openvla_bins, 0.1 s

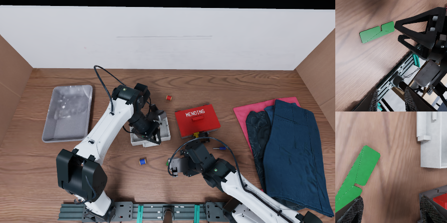R 60 202 770, -45 7 89, -14 -99 0, 53. L -43 114 690, 47 67 57, 71 10 -70, 25. Camera 876, 1 -45 -89

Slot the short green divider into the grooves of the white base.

129 130 128 120 135 135 150 128 128 128 128 128 128 67
